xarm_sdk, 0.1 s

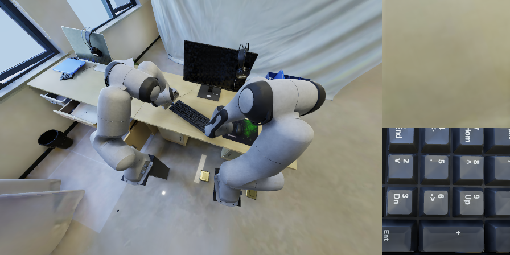R 357 -174 42, 0 6 -100, 88 -47 -3, 0. L 567 227 32, 9 -14 -99, 88 -46 14, 0. Camera -90 -80 867, 46 9 -88, 19 -98 0
right.set_servo_cartesian([356.9, -173.9, 41.8, -178.2, -2.7, 61.9])
right.set_gripper_position(0)
left.set_servo_cartesian([566.7, 227.3, 31.7, 172.0, 4.5, 61.6])
left.set_gripper_position(0)

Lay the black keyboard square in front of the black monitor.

right.set_servo_cartesian([398.9, -183.7, 46.8, -179.7, -4.9, 71.6])
left.set_servo_cartesian([525.6, 194.6, 42.4, 172.1, 5.2, 70.2])
